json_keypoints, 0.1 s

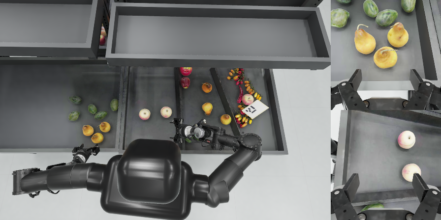R 294 -69 251, 15 58 -80, 96 11 26, 87. L 158 431 155, 59 6 -80, 11 -99 0, 86. Camera 44 -46 1406, 31 2 -95, 11 -99 2
{"right": {"points": [275.4, -138.7, 346.5, 242.7, -74.6, 236.6, 345.1, -63.1, 264.8]}, "left": {"points": [86.6, 423.0, 250.9, 163.7, 378.0, 154.7, 151.9, 483.5, 154.5]}}

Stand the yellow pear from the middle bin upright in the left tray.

{"done": true}
